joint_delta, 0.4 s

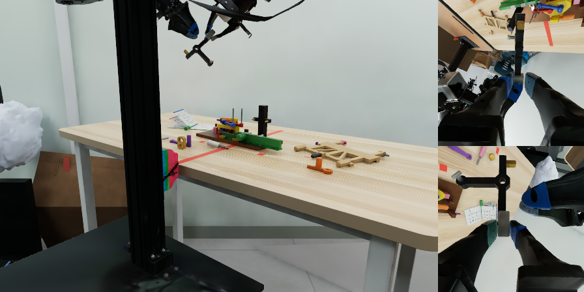R joints 78 21 -72 73 -62 16 73, 306 64 316, -19 70 -69, -39 59 71, 15. L joints -65 -76 64 127 73 -18 -46, 270 87 319, 41 -59 -70, 50 78 -37, 16. Camera -400 -547 230, 75 61 -25, 63 -77 0

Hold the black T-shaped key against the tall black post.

R512545514517509527507485 L533453501495430549564515
